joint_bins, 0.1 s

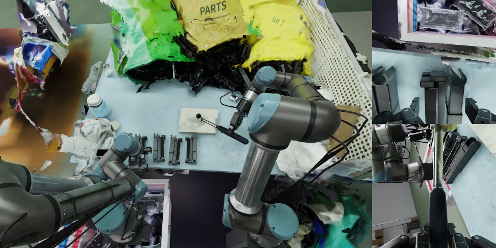R joints 78 -63 93 -55 -70 105, 388 -159 148, -76 51 -40, 27 -31 -91, 29. L joints 52 -105 159 -156 -79 -42, 329 282 21, 29 3 -96, -9 100 0, 70. Camera -123 28 1038, 53 2 -85, 3 -100 0

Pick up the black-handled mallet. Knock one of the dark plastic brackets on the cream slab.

128 128 128 128 128 128 1 127 125 127 132 128 127 205
